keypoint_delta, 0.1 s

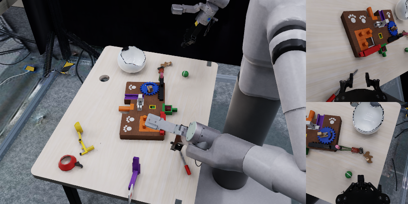R 140 833 1155, -49 87 -6, -11 1 99, 0. L 81 895 676, -24 79 57, 33 -48 81, 34. Camera 984, 0 72 69, 100 0 0

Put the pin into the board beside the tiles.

R500499501498500500498500500 L503499493518508499498503495
